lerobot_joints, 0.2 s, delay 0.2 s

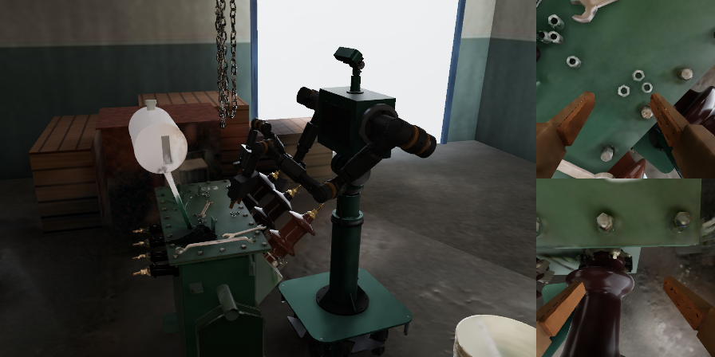R joints 113 -83 72 120 9 -124 -155, 359 -436 43, 28 -1 -96, -4 -100 0, 72. L joints -117 -124 141 -72 1 92 -8, 495 -70 66, 26 -30 -92, -77 -64 -1, 48. Camera 986 1678 838, -32 -88 -34, -94 34 0
{"right_j1.pos": 112.8, "right_j2.pos": -83.3, "right_j3.pos": 71.6, "right_j4.pos": 119.7, "right_j5.pos": 9.3, "right_j6.pos": -123.7, "right_j7.pos": -155.0, "right_grip.pos": 100, "left_j1.pos": -117.5, "left_j2.pos": -124.2, "left_j3.pos": 140.8, "left_j4.pos": -72.2, "left_j5.pos": 1.3, "left_j6.pos": 91.7, "left_j7.pos": -8.1, "left_grip.pos": 67}

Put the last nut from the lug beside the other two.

{"right_j1.pos": 112.9, "right_j2.pos": -83.1, "right_j3.pos": 71.9, "right_j4.pos": 119.7, "right_j5.pos": 9.6, "right_j6.pos": -123.9, "right_j7.pos": -155.2, "right_grip.pos": 100, "left_j1.pos": -118.0, "left_j2.pos": -124.1, "left_j3.pos": 141.0, "left_j4.pos": -83.5, "left_j5.pos": 0.6, "left_j6.pos": 102.7, "left_j7.pos": -8.3, "left_grip.pos": 100}
